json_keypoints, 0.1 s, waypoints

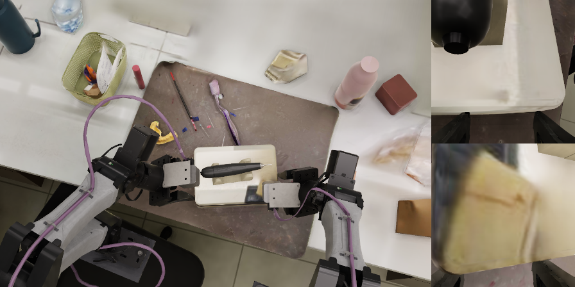R 259 -107 67, 14 58 -80, 83 37 42, 48. L 174 91 76, 21 -71 -67, -91 -39 12, 44. Camera -32 -49 1208, 28 10 -96, 37 -93 1
{"right": {"points": [241.3, -177.2, 163.0, 230.6, -119.7, 52.9, 286.9, -94.5, 81.5]}, "left": {"points": [148.2, 175.5, 157.2, 144.3, 78.1, 80.1, 203.1, 103.0, 72.5]}}

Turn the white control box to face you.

{"right": {"points": [220.1, -165.7, 179.9, 210.8, -96.6, 76.5, 267.4, -75.6, 107.8]}, "left": {"points": [165.4, 162.5, 186.9, 155.5, 64.1, 111.9, 215.7, 82.2, 106.8]}}
